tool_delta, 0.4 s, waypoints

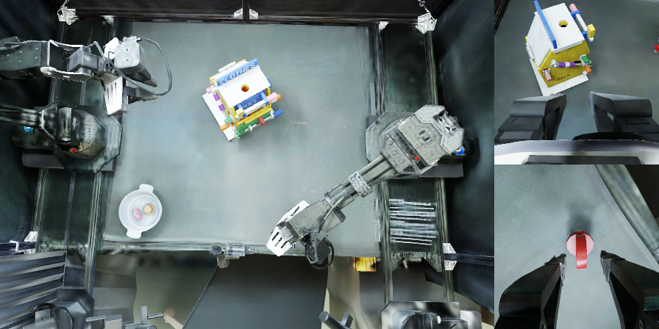R 112 1006 15, 1 100 -1, -65 0 -76, 30. L -202 738 311, 65 76 6, 11 -1 -99, 22. Camera 1064, 1 98 19, 100 -1 0

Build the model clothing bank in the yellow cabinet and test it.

R499498514501500502501 L500500500500500500499
